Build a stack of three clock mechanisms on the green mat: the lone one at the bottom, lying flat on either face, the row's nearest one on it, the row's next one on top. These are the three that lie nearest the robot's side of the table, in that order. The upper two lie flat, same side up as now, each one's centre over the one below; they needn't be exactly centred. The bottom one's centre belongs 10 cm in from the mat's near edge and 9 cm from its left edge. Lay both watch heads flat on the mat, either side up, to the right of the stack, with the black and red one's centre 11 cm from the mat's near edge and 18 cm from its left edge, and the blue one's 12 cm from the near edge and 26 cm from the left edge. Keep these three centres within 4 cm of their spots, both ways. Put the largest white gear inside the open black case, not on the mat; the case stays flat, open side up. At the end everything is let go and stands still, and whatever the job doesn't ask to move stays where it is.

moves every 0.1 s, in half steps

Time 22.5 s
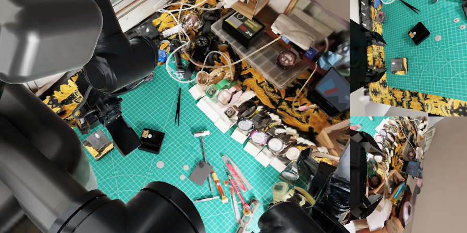C562 R585720336537557573589501454107e495685251 L453741371483596521420499440067e441634403

L494496580504508501500
L493500578502508500500
L492500574502508500500
L492502574502506500500
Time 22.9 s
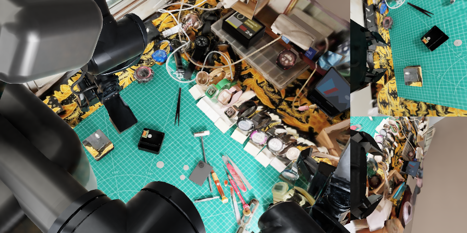C562 R585720336537557573589501454107e495685251 L453742386485596522416499445067e438625408

L493506576502506500500
L491506576502508500500
L492508574502508500500
L493508568
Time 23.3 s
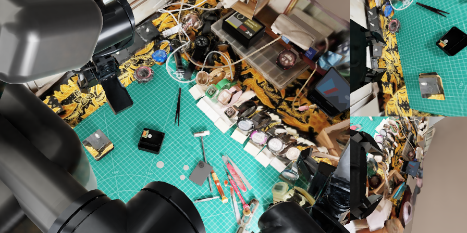C562 R585720336537557573589501454107e495685251 L452743398486596523414499450067e435620410

L493508558502504500500
L495506546
L496504532
L499504528502502500500
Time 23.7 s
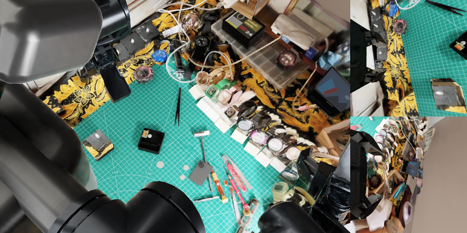C562 R585720336537557573589501454107e495685251 L451745407486596523412499452067e433617411

L499504524
L498504522502502500500
L500502520
L498502518500502500500
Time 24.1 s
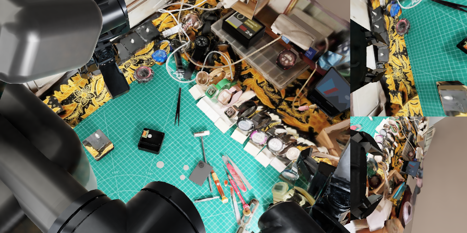C562 R585720336537557573589501454107e495685251 L450746410487596524412499453067e433617411

L500502518
L498504518
L499502514
L498500508
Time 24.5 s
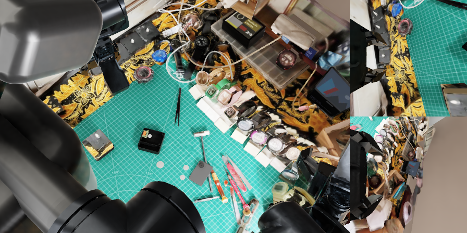C562 R585720336537557573589501454107e495685251 L450747413487596524411499454067e432617411

hold
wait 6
L498514502494496497500
L497524504491494494500
L491526506491492494500
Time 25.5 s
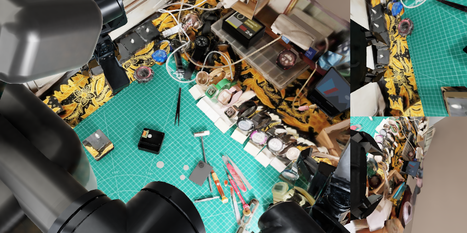C562 R585720336537557573589501454107e495685251 L450750414489597520413500451067e430618412

L491518502494494497500
L494514501
L498516498
L500516498
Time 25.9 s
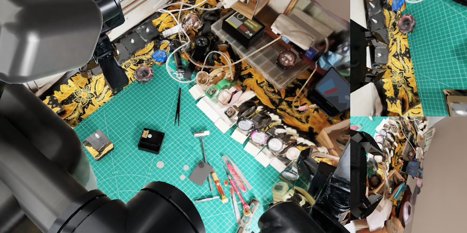C562 R585720336537557573589501454107e495685251 L449753415489598518414500449067e429620412

L501516496
L503516496
L503514496
L503508496500500500460
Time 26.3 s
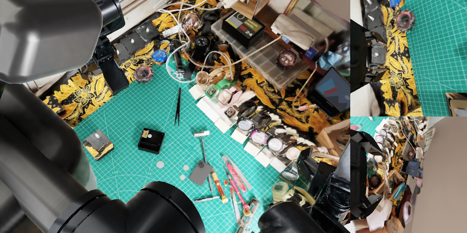C562 R585720336537557573589501454107e495685251 L449755415489598518414500449062e429623412

L503502496500500500460
L503500496500500500460
L504498499500500498460
L502498498500500498460
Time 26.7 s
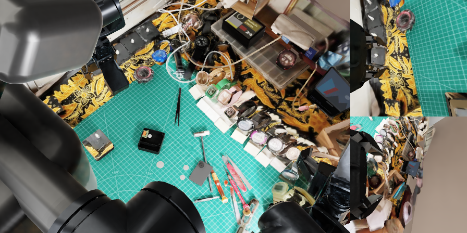C562 R585720336537557573589501454107e495685251 L449755414489598518414500449052e429623412

L501498496498500500460
hold
hold
hold
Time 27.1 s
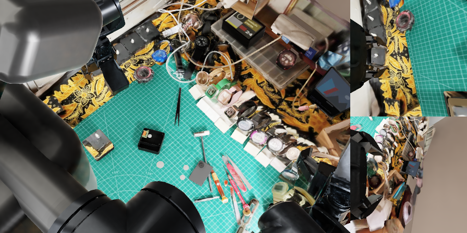C562 R585720336537557573589501454107e495685251 L449755414489598517414500449052e429622412

hold
L500496498
L502494498
L505470497
L505448493
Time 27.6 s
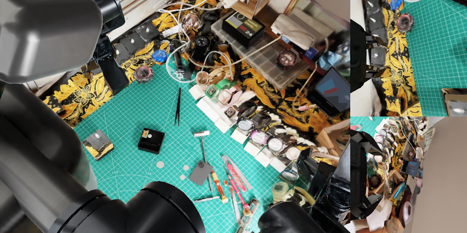C562 R585720336537557573589501454107e495685251 L449751413489598517414499449052e429620412

L510432469500494500490
L511428445500488500490
L516450428500492498490
L514472427501496496490
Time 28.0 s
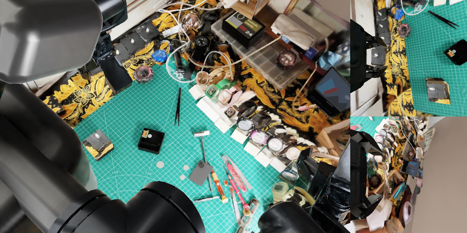C562 R585720336537557573589501454107e495685251 L450739403488598518418500443052e429613413

L509484424498498498490
L509488422498496500490
L510492420498496500490
L510494420496496499490
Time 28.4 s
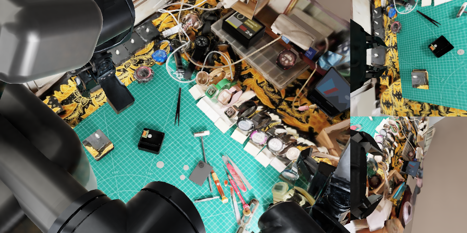C562 R585720336537557573589501454107e495685251 L451737389487598518420500440052e432618411

L509496422
L511498421498496500490
L510500420498496500490e524548480
L509502422498496500490
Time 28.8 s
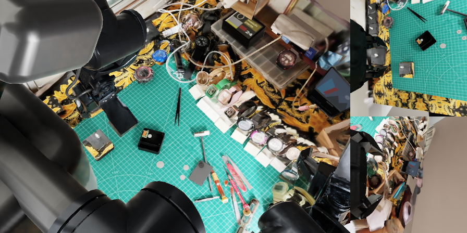C562 R585720336537557573589501454107e495685251 L453736375487598517422500438052e437626408

L508504420498496500490
L509506424498496500490
L507504454
L505510464498498500490
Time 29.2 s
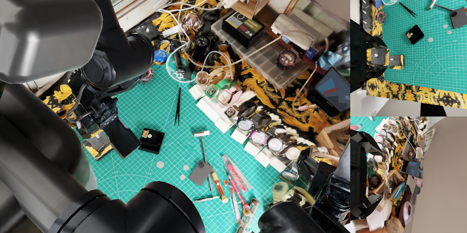C562 R585720336537557573589501454107e495685251 L454737363487598516424500436052e442632403

L505516464500496500490
L502518460498496502490
L502514468
L501510474500496500490
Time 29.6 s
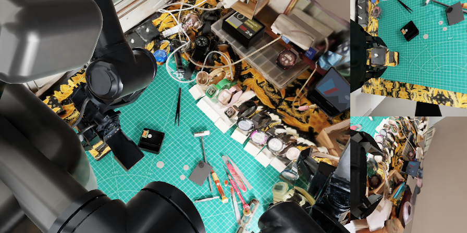C562 R585720336537557573589501454107e495685251 L455740357486598515425500434052e445635400

L502506482
L500510492e493524495
L499514496e488526498
L499516494
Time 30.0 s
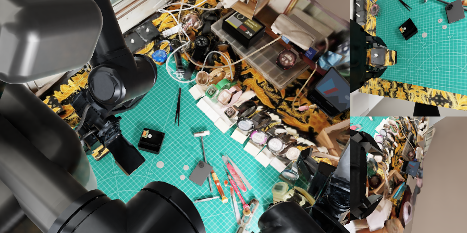C562 R585720336537557573589501454107e495685251 L455742355486598516426500433052e444639399

L501514494
L501514496
L499510496
L496504497
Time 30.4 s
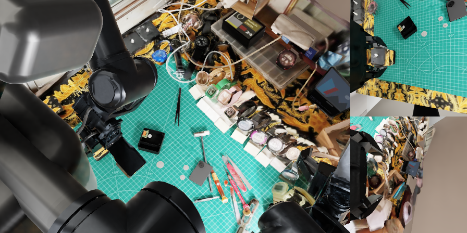C562 R585720336537557573589501454107e495685251 L455744355486598515426500433052e444641398

hold
hold
hold
L500500498500500500521
L500500498500500500521
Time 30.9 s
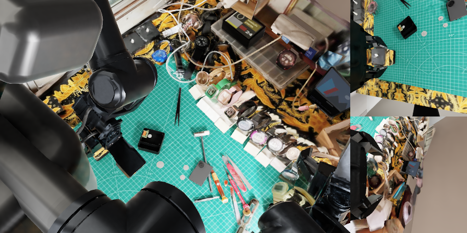C562 R585720336537557573589501454107e495685251 L455744355486598515426500433059e444641398

L500500498500500500518
L500500498500500500505
hold
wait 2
L500478500500496500500
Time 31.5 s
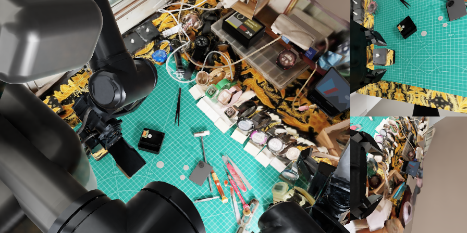C562 R585720336537557573589501454107e495685251 L454744355486598515426500432071e444641399

L500456500
L514456521497484493500
L523464541496472491500
L527482560496472491500
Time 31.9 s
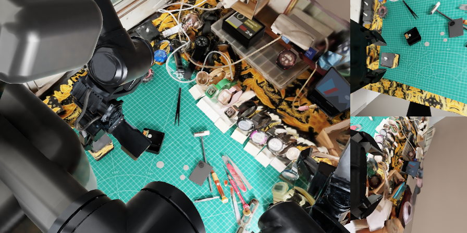C562 R585720336537557573589501454107e495685251 L456737358487598512434500425071e439636404

L532496565497480493500
L528502563499482494500
L530504565499482494500
L530508567497482495500
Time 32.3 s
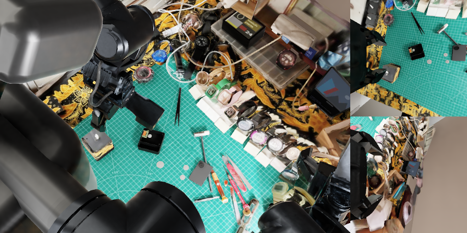C562 R585720336537557573589501454107e495685251 L461737370489599508445501417071e432633408

L530508565499482494500
L530508565499480494500
L530510567499480494500
L530510567499480494500
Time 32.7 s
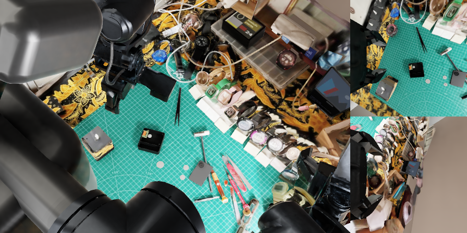C562 R585720336537557573589501454107e495685251 L468740385493600505458501409071e428631411

L528512565499480496500
L529514569499480494500
L528514565499480494500
L525516560499482496500
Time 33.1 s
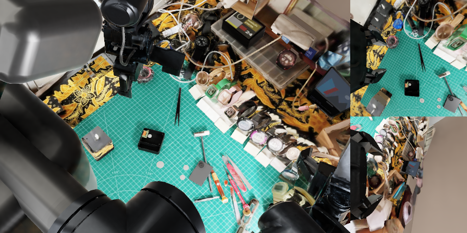C562 R585720336537557573589501454107e495685251 L473743396495600503470501405071e426631411

L524518554499484496500
L518516544499486496500
L513512535498488498500
L510508524498492498500
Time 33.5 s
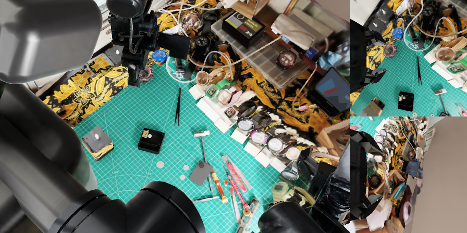C562 R585720336537557573589501454107e495685251 L477746406498600501480500402071e427632411

L510508520500494498500
L509508518500494498500
L509506516
L506504513498496498500
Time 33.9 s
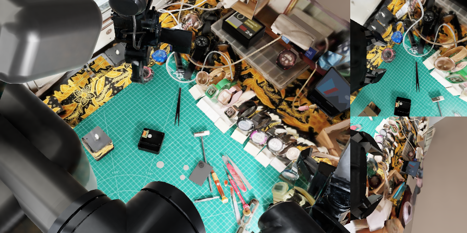C562 R585720336537557573589501454107e495685251 L478747409499600500484500401071e428633410

L506504511
L506506513500496500500
L506506513500496500500
L503504507
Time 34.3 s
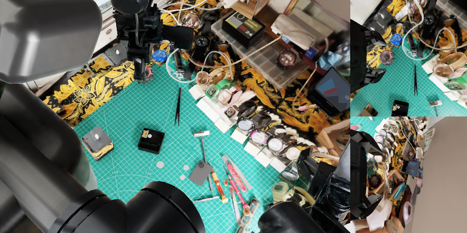C562 R585720336537557573589501454107e495685251 L479748411500600500486500401071e428634410

L501502504
hold
hold
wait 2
L496512497
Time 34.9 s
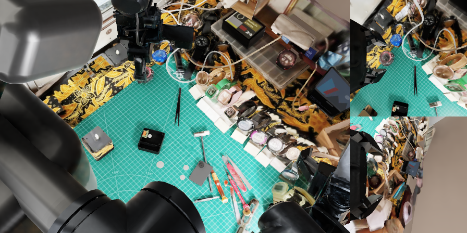C562 R585720336537557573589501454107e495685251 L480749411500600500487500401071e428634410

L493522496
L491526496500498500500
L494518499
L496514499
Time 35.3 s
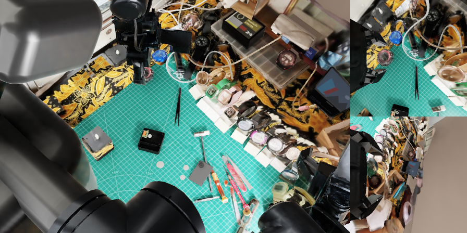C562 R585720336537557573589501454107e495685251 L479753411500600500487500401071e428636409

L498514500
L498516500
L498516500
L498514500
